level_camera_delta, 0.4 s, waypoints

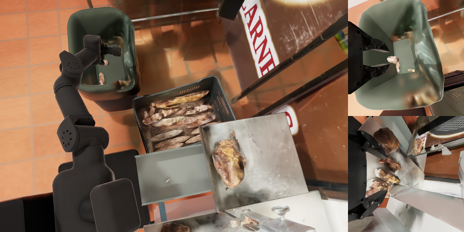R 160 1000 -480, 69 58 43, 53 -1 -85, 108. L -322 1375 713, -7 97 21, -3 21 -98, 46. Camera 1148, 9 96 25, 100 -9 0

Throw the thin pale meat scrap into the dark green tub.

L500490498500500500507
